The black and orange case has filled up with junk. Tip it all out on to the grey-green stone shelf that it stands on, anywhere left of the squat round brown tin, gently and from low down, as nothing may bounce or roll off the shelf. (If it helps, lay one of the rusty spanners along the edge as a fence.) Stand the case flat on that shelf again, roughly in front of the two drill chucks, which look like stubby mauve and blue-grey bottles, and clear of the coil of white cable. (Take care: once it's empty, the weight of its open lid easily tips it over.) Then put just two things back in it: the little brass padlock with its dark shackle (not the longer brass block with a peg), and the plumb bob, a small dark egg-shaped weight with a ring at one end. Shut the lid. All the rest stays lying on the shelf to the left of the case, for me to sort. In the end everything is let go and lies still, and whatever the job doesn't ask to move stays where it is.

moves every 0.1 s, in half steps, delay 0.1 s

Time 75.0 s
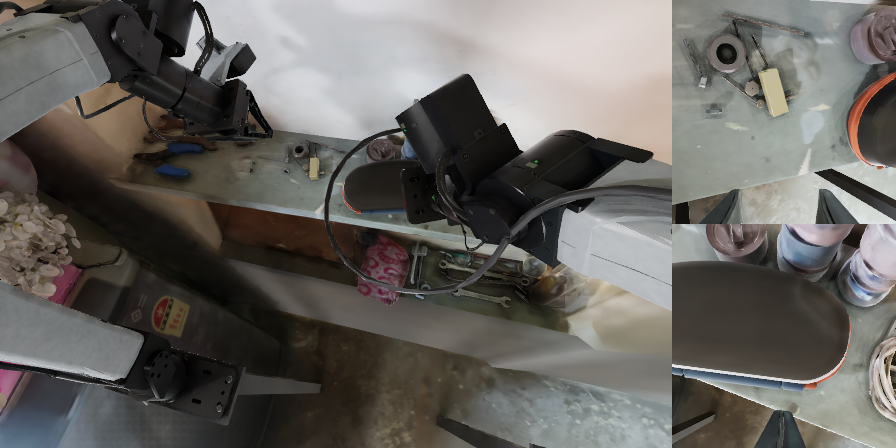C563 R521606316493580559599497516000 L458602341544587522588462472030

R498496501
R502504499
R502506499
R502506499
R500504500
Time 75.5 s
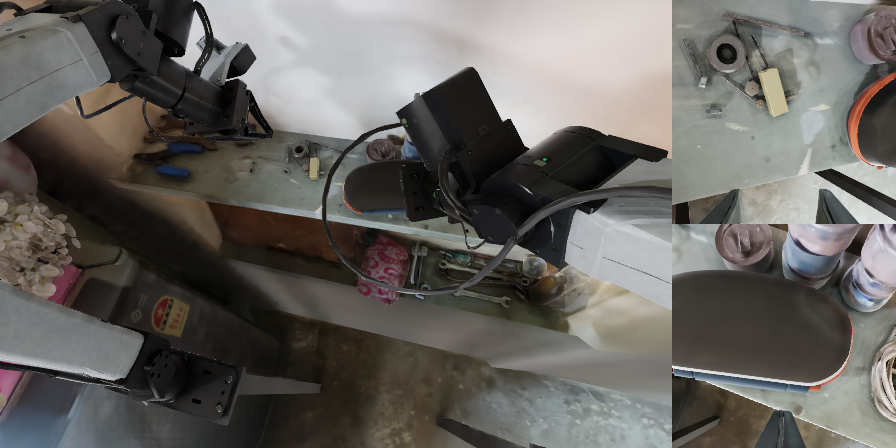C563 R520604316492580560599498516000 L458602341544587522588462472030

R500504500
R500504500
R500504500
R500504500
R500504500
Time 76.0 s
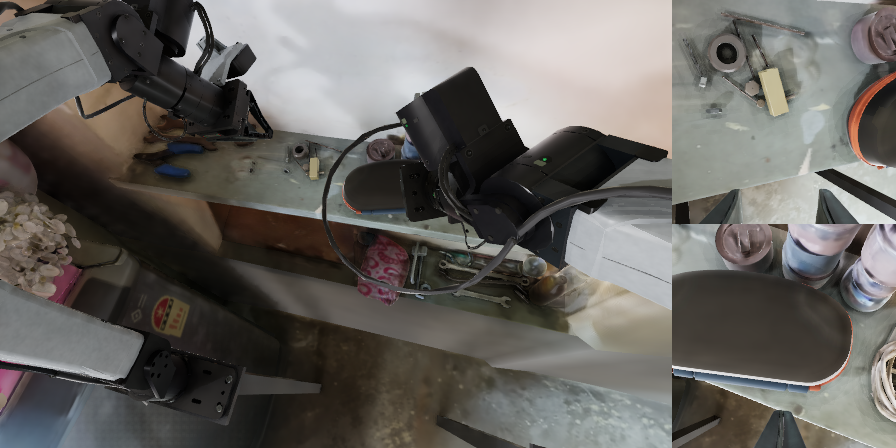C563 R520604316492580560599498516000 L458602341544587522588462472030

R500504500
R500504500
R500504500
R500504500
R500504500
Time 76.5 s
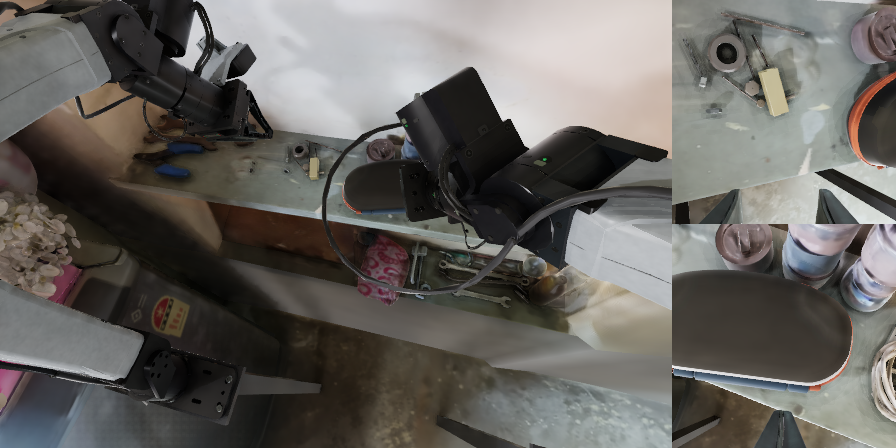C563 R520604316492580560599498516000 L458602341544587522588462472030

R500504500
R503504500
R503504500
R501504502
R501504502
done
